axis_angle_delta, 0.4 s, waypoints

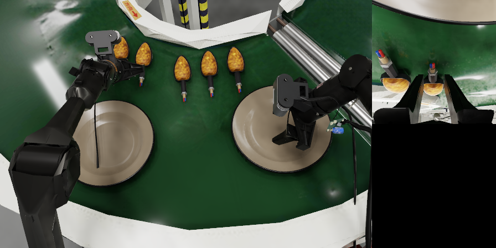R 378 -119 88, 0 56 -83, -99 9 6, 65. L 588 283 32, 63 8 -77, -10 100 2, 29. Camera -12 -6 856, 46 10 -88, 4 -99 -10

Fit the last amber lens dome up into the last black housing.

right position: -2.7 -9.3 -0.7; rotation: -0.02 0.36 -0.93 15.2; gripper: 8.0
left position: -12.2 0.3 4.0; rotation: 0.02 0.96 -0.28 3.5; gripper: 8.0
